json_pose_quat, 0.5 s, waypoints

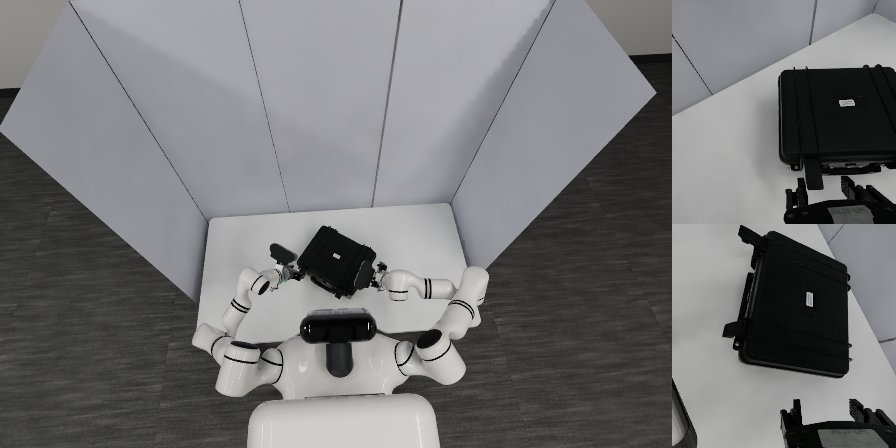R 353 -164 213, 47 6 -88, 82 -41 41, 60. L 386 143 202, 43 -28 -86, -54 -84 1, 46. Camera -132 10 1512, 48 -2 -88, -5 -100 0
{"right": {"position": [0.353, -0.164, 0.213], "rotation": [0.107, 0.810, 0.534, 0.219], "gripper": 0.060}, "left": {"position": [0.386, 0.143, 0.202], "rotation": [0.078, 0.924, -0.272, 0.256], "gripper": 0.046}}

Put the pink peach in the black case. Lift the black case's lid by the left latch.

{"done": true}
